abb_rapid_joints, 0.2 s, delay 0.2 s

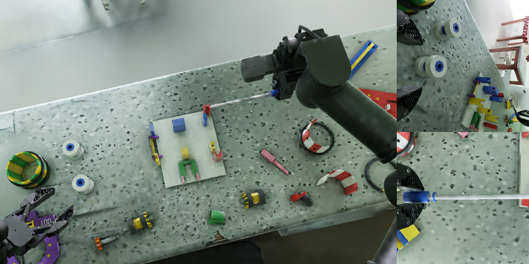R joints -64 -48 64 -90 21 33 89, 526 -301 99, 4 0 -100, 100 6 4, 18. L joints 32 23 31 -121 8 18 -66, 335 311 64, 57 -65 -50, -75 -66 0, 63. Camera 148 -13 1018, 31 -5 -95, -17 -99 0
T_ROB_R: MoveAbsJ [-63.5,-48.3,63.9,-89.9,20.8,33.4,89.4], vmax, fine, tool0;
T_ROB_R: g_MoveTo 18.1;
T_ROB_L: MoveAbsJ [31.7,23.3,31.0,-120.8,7.7,18.0,-65.9], vmax, fine, tool0;
T_ROB_L: g_MoveTo 62.5;

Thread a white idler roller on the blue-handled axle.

T_ROB_R: MoveAbsJ [-61.5,-48.4,64.6,-90.1,20.6,34.2,88.2], vmax, fine, tool0;
T_ROB_R: g_MoveTo 0.0;
T_ROB_L: g_MoveTo 61.9;
